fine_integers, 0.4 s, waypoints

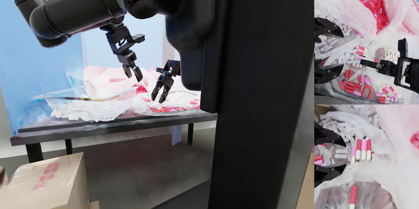R 434 -85 24, 11 41 -90, 1 -91 -42, 20. L 428 56 165, 33 -45 -83, -93 -30 -21, 41. Camera -387 411 251, 83 -50 -25, -52 -86 1
43428,-8522,2445,-27076,139,-1606,1968,42763,5594,16548,22673,-17520,8394,4090

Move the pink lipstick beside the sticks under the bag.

43358,-8387,1132,-27083,159,-1567,1906,42774,5581,16565,22674,-17540,8388,4036
